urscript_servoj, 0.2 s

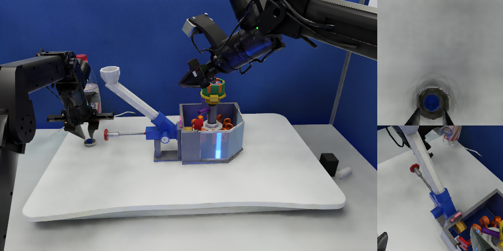R joints 30 94 103 -44 -19 -15, 384 -22 256, 48 66 -58, 81 -59 0, 72. L joints -2 133 126 -60 -3 -4, 538 268 34, 34 0 -94, 0 -100 0, 22. Camera -209 29 465, 88 -6 -48, -7 -100 0
servoj([0.5249, 1.6462, 1.7897, -0.7725, -0.3233, -0.2652]) # right
rq_move(45) # right
servoj([-0.0295, 2.3259, 2.1940, -1.0536, -0.0439, -0.0637]) # left
rq_move(192) # left

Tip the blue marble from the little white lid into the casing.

rq_move(41) # right
servoj([-0.0319, 2.3348, 2.1733, -1.0249, -0.0481, -0.0748]) # left
rq_move(195) # left
